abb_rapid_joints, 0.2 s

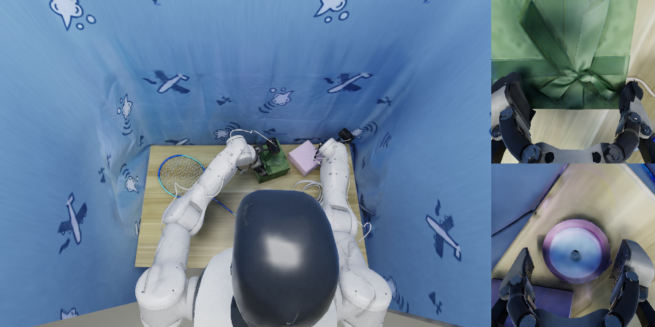R joints -35 -85 98 -35 -79 36 47, 614 -371 20, 39 -28 -88, -71 -69 -9, 94. L joints 31 -86 -41 -58 51 -33 -66, 523 -17 103, 16 -39 -90, -93 -36 -1, 104. Camera 54 39 1244, 38 1 -92, 2 -100 -1
T_ROB_R: MoveAbsJ [-35.1,-85.2,97.8,-34.9,-79.5,36.4,46.7], vmax, fine, tool0;
T_ROB_R: g_MoveTo 93.7;
T_ROB_L: MoveAbsJ [31.4,-86.1,-40.6,-57.5,51.4,-33.0,-65.9], vmax, fine, tool0;
T_ROB_L: g_MoveTo 104.3;

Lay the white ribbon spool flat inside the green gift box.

T_ROB_R: g_MoveTo 52.9;
T_ROB_L: MoveAbsJ [31.6,-86.0,-40.5,-57.8,51.4,-32.9,-65.8], vmax, fine, tool0;
T_ROB_L: g_MoveTo 62.8;
